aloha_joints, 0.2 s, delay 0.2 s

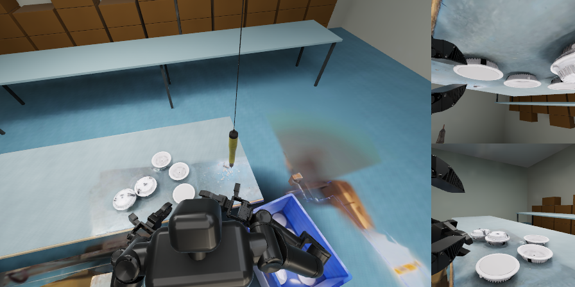R joints 14 -51 19 -145 -129 15 -13, 293 12 195, 43 90 -7, -3 -6 -100, 71. L joints 49 16 27 -138 119 40 19, 301 199 65, 77 -54 -33, 27 -18 94, 33. Camera -119 -64 1130, 63 -2 -78, -7 -100 -3
[0.857, 0.280, 0.471, -2.401, 2.084, 0.705, 0.323, 0.35, 0.252, -0.885, 0.340, -2.539, -2.243, 0.264, -0.227, 0.75]

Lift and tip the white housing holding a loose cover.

[0.859, 0.298, 0.442, -2.389, 2.051, 0.685, 0.288, 0.27, 0.253, -0.883, 0.342, -2.539, -2.238, 0.263, -0.227, 0.74]
